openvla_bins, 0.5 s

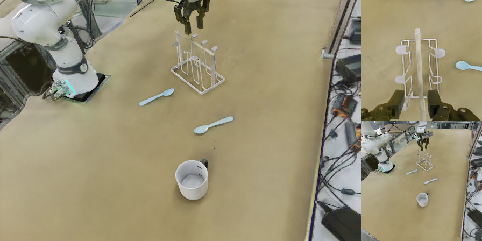R 51 -353 990, 11 65 75, -82 48 -30, 37. Camera 750, -12 -65 -75

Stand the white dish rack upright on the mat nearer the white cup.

128 128 128 128 128 128 149
